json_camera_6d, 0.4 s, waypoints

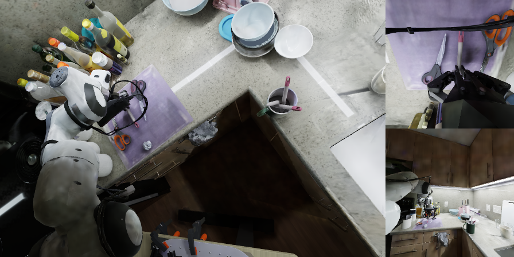R -289 -91 952, 27 16 95, -79 60 12, 12. Camera 852, -26 -14 -96
{"arm": {"position": [-0.289, -0.091, 0.952], "rotation": [0.550, 0.783, -0.290, -0.791, 0.600, 0.120], "gripper": 0.012}}

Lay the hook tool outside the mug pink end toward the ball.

{"arm": {"position": [-0.291, -0.095, 0.967], "rotation": [0.526, 0.808, -0.266, -0.809, 0.572, 0.135], "gripper": 0.000}}
